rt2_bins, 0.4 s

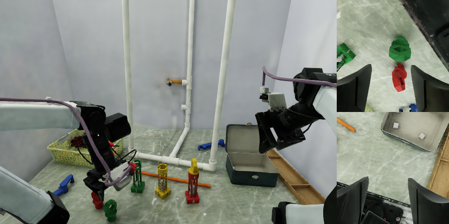R 179 -306 228, 63 20 -75, 31 -95 1, 56. L 111 174 105, -15 -30 -94, -78 62 -7, 56. Camera -321 -11 520, 94 3 -35, 3 -100 0

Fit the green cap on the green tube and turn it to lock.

0 130 122 130 128 129 122 93 127 127 126 130 129 122 95
